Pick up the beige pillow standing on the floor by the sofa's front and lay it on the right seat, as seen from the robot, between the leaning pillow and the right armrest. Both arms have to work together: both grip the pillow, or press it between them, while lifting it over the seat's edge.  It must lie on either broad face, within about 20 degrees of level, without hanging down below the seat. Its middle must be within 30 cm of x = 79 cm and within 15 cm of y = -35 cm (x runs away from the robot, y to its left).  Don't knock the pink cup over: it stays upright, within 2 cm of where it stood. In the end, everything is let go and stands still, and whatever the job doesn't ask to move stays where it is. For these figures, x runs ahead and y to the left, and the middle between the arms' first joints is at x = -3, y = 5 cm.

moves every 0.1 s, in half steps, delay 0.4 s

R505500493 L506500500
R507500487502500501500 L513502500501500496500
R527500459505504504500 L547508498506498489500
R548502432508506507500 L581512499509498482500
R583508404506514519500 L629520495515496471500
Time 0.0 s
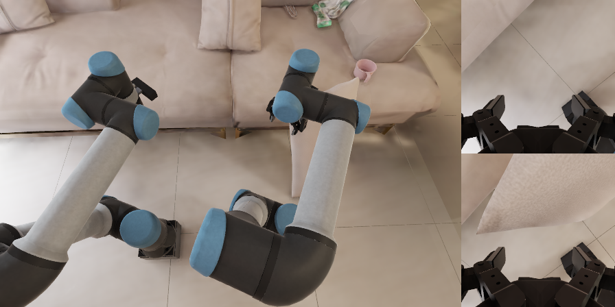C561 R545681377498600498578500437085 L421677373500600501576500435085

R611514387504520529500 L668526494520496462500
R635526389497526544500 L694530493522496457500
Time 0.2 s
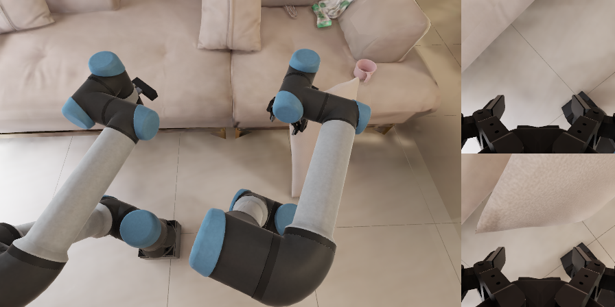C561 R546681377498600499578500437085 L422677373501600501576500435085

R651534399493532555500 L709532492523496453500
R659540418487534567500 L709530492523496453500
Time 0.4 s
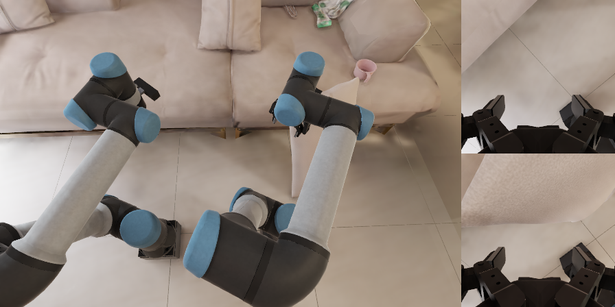C561 R549680372497600501577503436085 L427678373505600504577498436085

R663546435482536574500 L707530491522496455500
R665548455476536580500 L699530490522496457500
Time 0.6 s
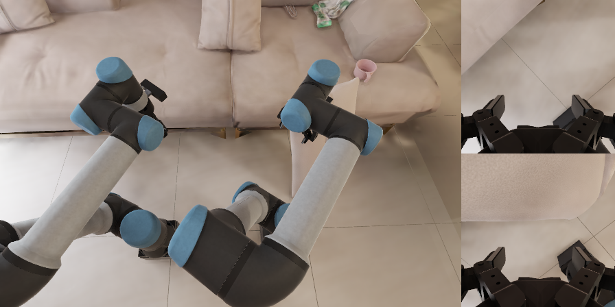C561 R557681366490600501574508433085 L438679373513599508577495436085

R666550470472536584500 L691528489521496459500
R662554486468534584500 L682528489521496459500
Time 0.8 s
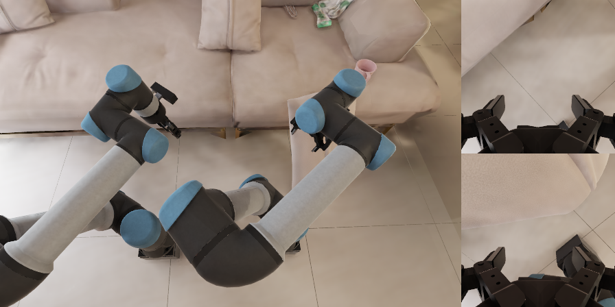C561 R567683360479598500568514428085 L450681373523596514577491437085

R659558495465532585500 L676528488519496460500
R655562506463532587500 L674528490518496462500
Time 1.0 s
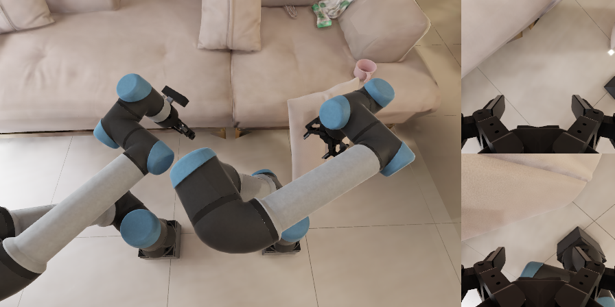C561 R576686356464593498559521422085 L463682373531593519576487437085

R652566514460532588500 L669526490518496462500
R646570525456532586500 L668526492518496462500
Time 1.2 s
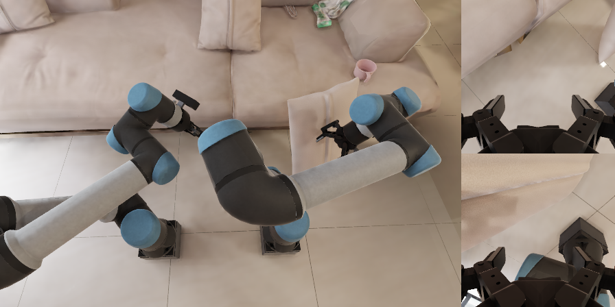C561 R586689355448585496549526417085 L474684373539589523576483437085

R642572531455530586500 L667526491520496462500
R633578539453530585500 L667528491520496462500
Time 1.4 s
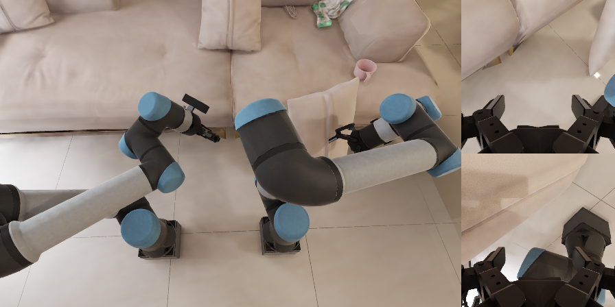C561 R596692355434575494539527412085 L485685372546584528575480437085

R626582545451530584500 L667528491519496464500
R613588553448532586500 L667528491520496462500
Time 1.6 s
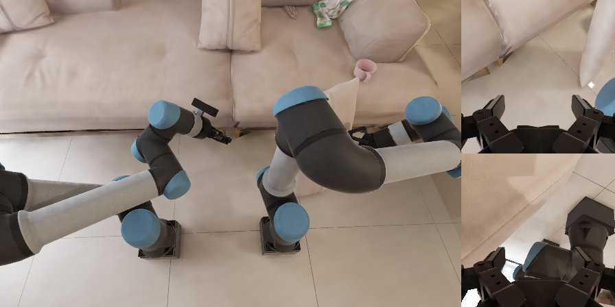C561 R605696356421561493528526408085 L495686372553579531573476436085

R603592558446532585500 L669528490520496462500
R585600564443532584500 L671528491520496462500
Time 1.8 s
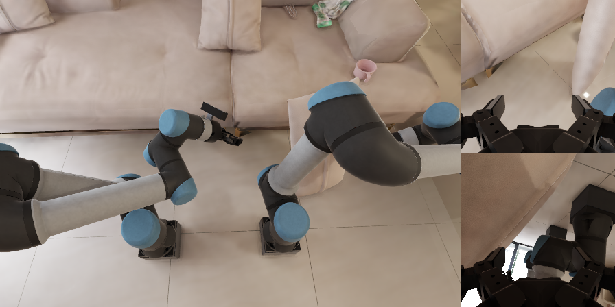C561 R613700358411545493518521404085 L506688372559573535572473436085

R571606570441532581500 L673530492520496462500
R548608572442530575500 L667528491520496462500
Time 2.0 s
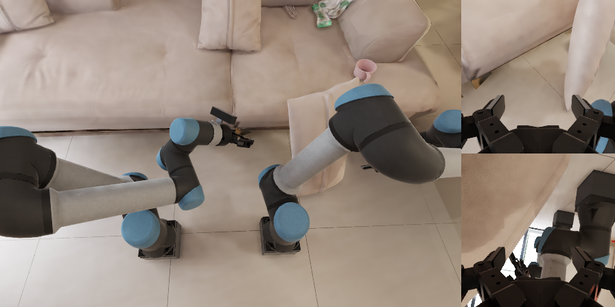C561 R621705361404528495509513401085 L516689372564567538570470435085

R529608574444530569500 L660526493517496464500
R511596565452524557500 L634522493515496469500
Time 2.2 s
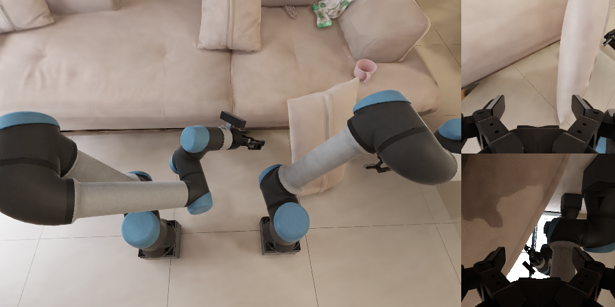C561 R627710364401511500501503400085 L526690371568560542568468434085

R499582557460520547500 L611520493511496474500
R494560540472514532500 L578516496509498482500
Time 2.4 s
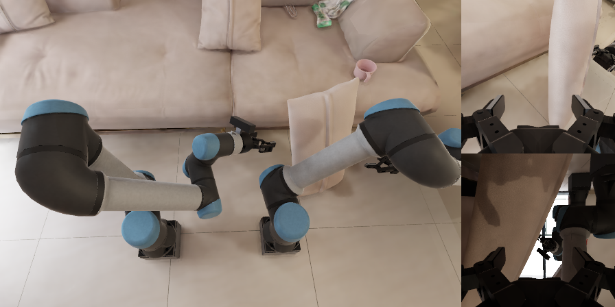C561 R631716369400495506495490401085 L537692371573552545566465433085

R494542528479510522500 L552512497506498489500
R494526517489506513500 L530508498505500493500
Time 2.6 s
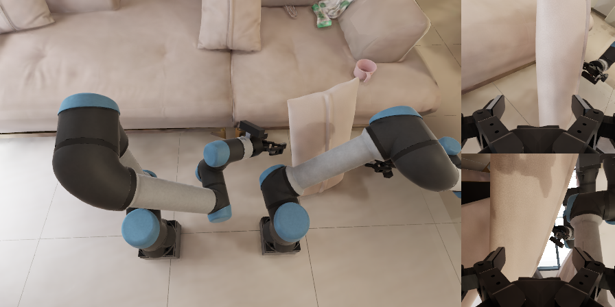C561 R632722373402482513491478403085 L546693371576545547564463433085

R496514511493504508500 L516506497
R496508505496502505500 L509504499
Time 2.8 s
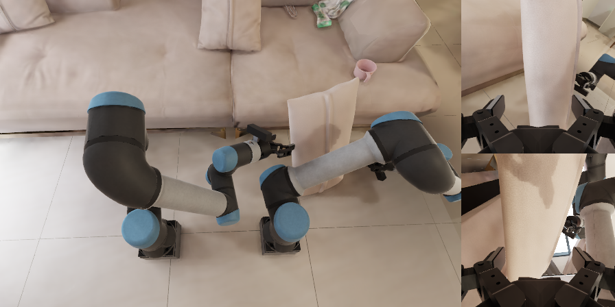C561 R632727376405475519489470405085 L552694370578540549562461432085

R497504503 L504504499
R496502501
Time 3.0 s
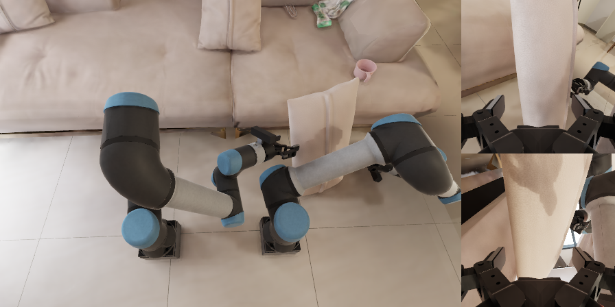C561 R632729378406472521489466407085 L555694370578538549562460432085

R496502501
R496502501
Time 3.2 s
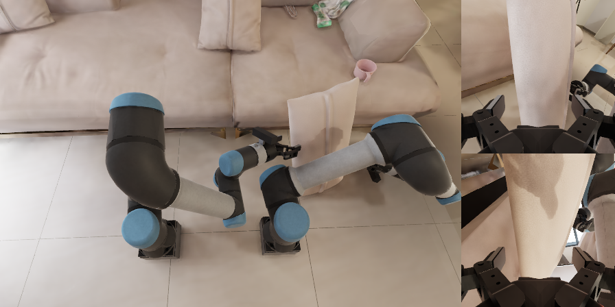C561 R632730378407472522489465407085 L556695370579537549561460432085

hold
hold
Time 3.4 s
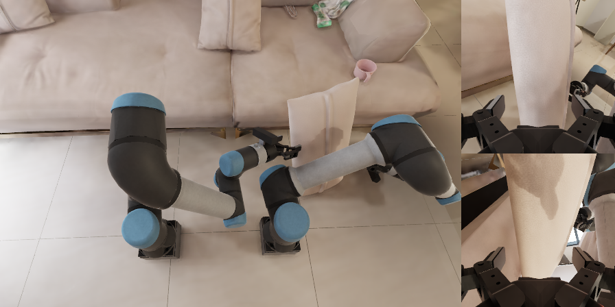C561 R632730378407472522489465407085 L556695370579536549561460432085

hold
hold
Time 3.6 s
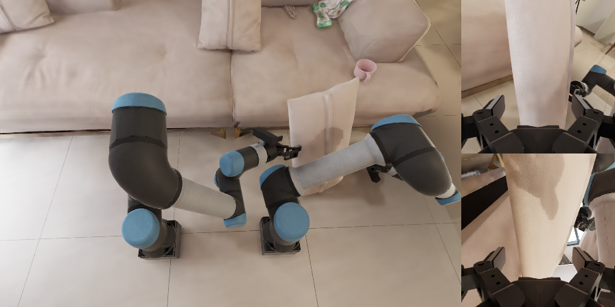C561 R632730378407471522489464407085 L556695370579536549561461431085

hold
hold
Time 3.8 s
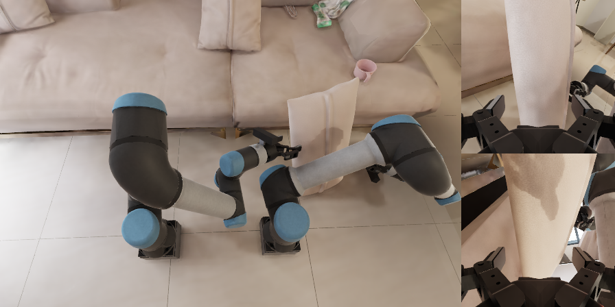C561 R631730378407471523489464407085 L556695370579537549561461431085

R496496501 L504502501
R489494502 L511504506497498501500
R470486506499500497500 L526512516
R454478511 L542520526496498501500
R440474515 L554528534
R431470516498500495500 L562532541
R433472516 L560532540
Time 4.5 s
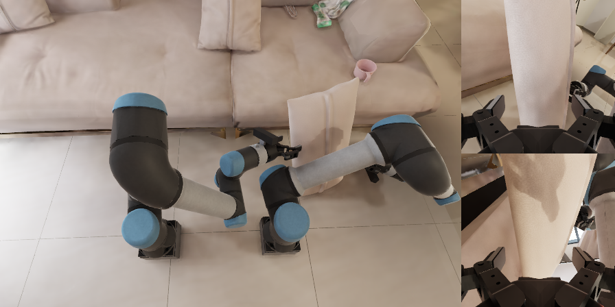C561 R630730379407470523489464407085 L557695370579537549561461432085

R435474515 L556528539
R451480512 L542522530
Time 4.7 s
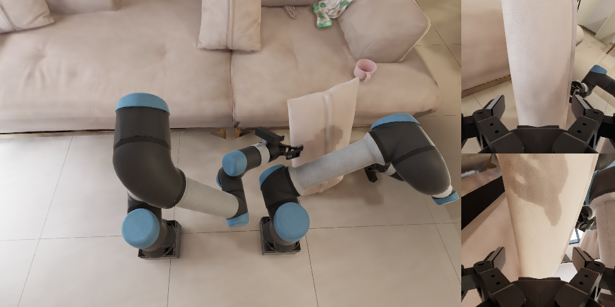C561 R627729379407471523489464408085 L560697372578537549562460432085

R465486509 L531516522
R481490506501500498460 L518510515498498499460
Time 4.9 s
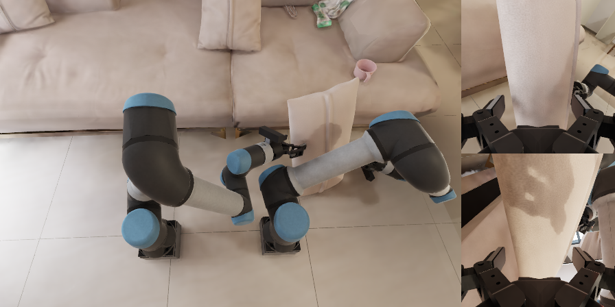C561 R623728380407471523489463408085 L564698374578538549562460432085

R490494503501500498460 L509506510498498499460
R497494501501500498460 L502502505500500500460
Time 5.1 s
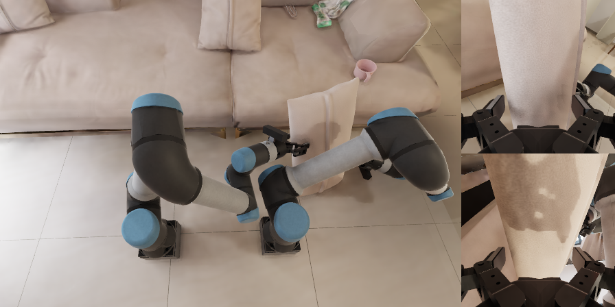C561 R619726381407472523489463408085 L567700376578538549562460433085

R503496499 L499500502
R506498500501500498460 L496500501500500500460
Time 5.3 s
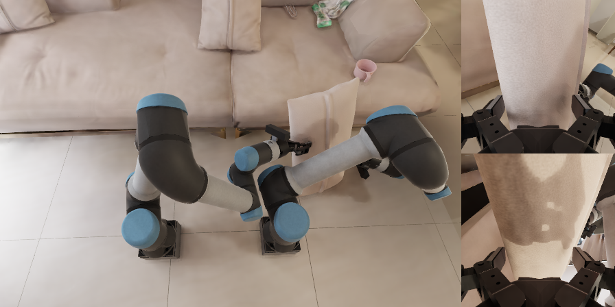C561 R617726382407472523489463408085 L569701377578538549562460433085

R511502500500500500460 L491496497500500500460
R509502499500500500460 L492494497500500500460
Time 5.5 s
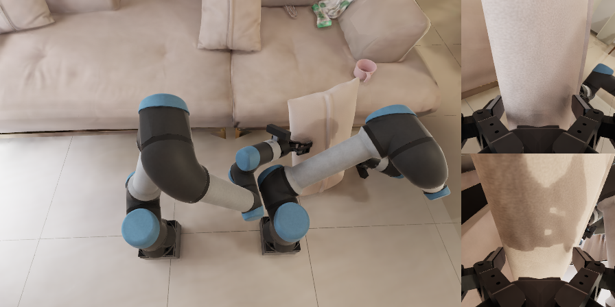C561 R617726382407472523488463408077 L569701378578538550562459433076

R509502499500500500460 L492494497500500500460
R508502501500500500460 L494496498
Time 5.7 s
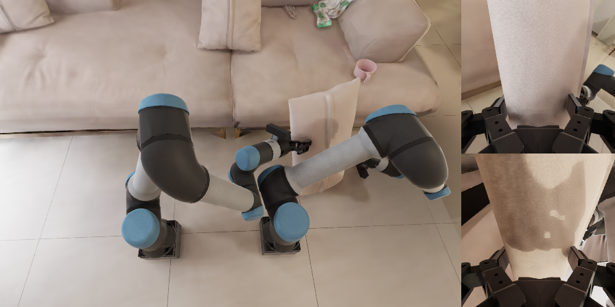C561 R617726382407472523488463408072 L569701378578538550562459433070

R506502500 L496496499
R506502500501500498460 L496496501
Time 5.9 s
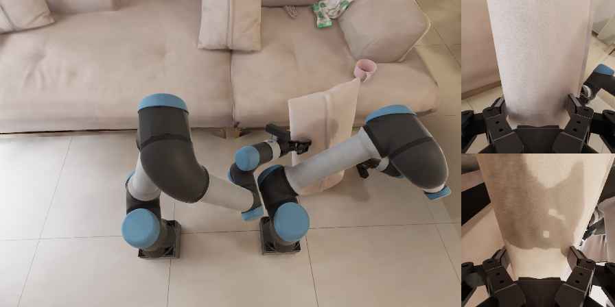C561 R618726382407472523488463408071 L568701378578538550562459433070

R506502500501500498460 L496496501
R504498499501500498460 L497492501
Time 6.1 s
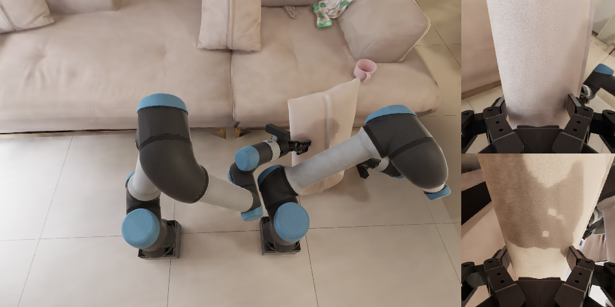C561 R618726382407472523489463408068 L568701378578538550562459433070

R503494499 L499490502
R503470499498502499490 L499466504498500499490
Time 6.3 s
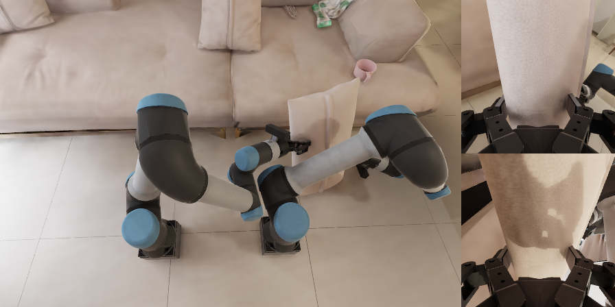C561 R618726382407472523489463408068 L568701378578538550562459433070

R501446498496502499490 L496444505496502499490
R498408499492504497490 L493406513491502497490
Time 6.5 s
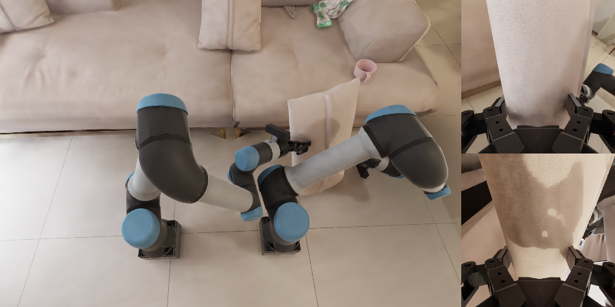C561 R618726382407472523489463408068 L568701377578538550562460433070

R496376501488504498490 L491376518488504498490
R494358506484504497490 L488358528484504497490
R492348510482506496490 L485350535480504495490
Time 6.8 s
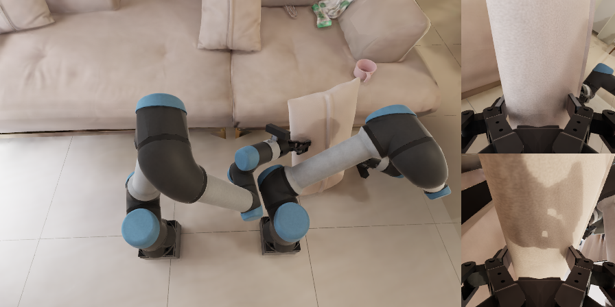C561 R618724382407472523489462408068 L568699378578538549562459433070

R492374510484504497490 L487376531482504496490
R494402511486504497490 L488404528486504497490
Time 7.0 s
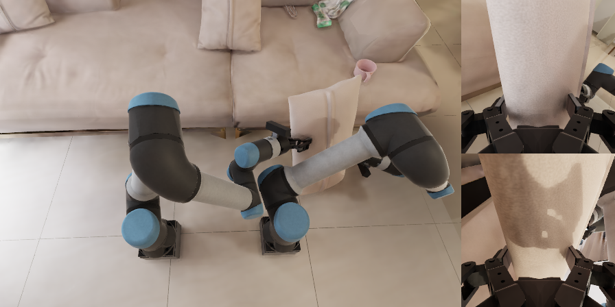C561 R617719382407473524488461409068 L568694378578539548562458434070

R495438507492504499490 L491436518491502497490
R499462504494502498490 L494462511
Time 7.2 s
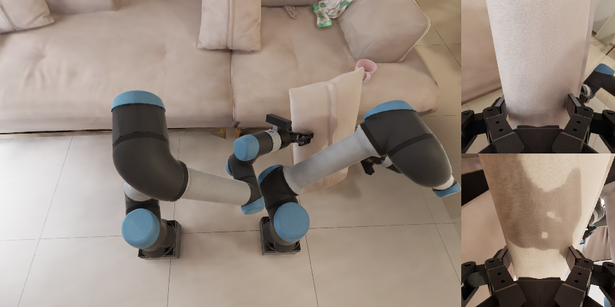C561 R617710382407474525487458410068 L567685380579540546561456434070

R499480502 L496476505
R502488501 L499486504
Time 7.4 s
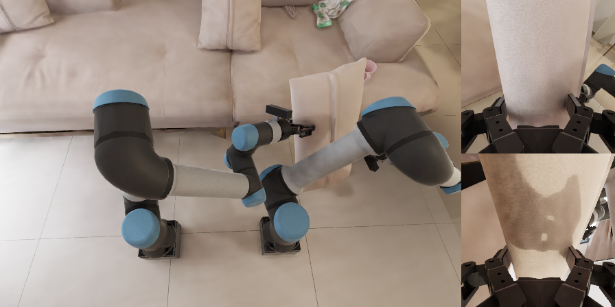C561 R616703383407476527486455412068 L566678382580541544560453436070

R502494501 L499488502
R502494501 L499490502
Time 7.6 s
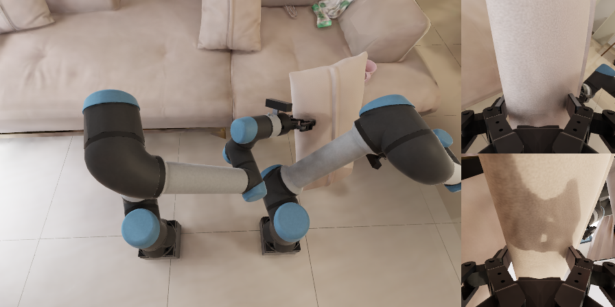C561 R616699383407476528486453413068 L566675383580542543560452436070

R502496501 L499492502
L499494502
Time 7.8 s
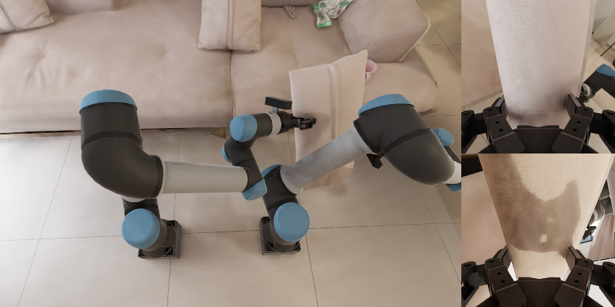C561 R616699384407477528486453413068 L566674383580542543560451436070

L500494500
hold
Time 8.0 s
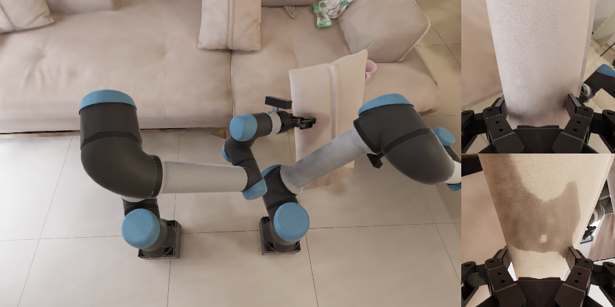C561 R616698384407477528485453413068 L566674383580542543560451437070

hold
hold
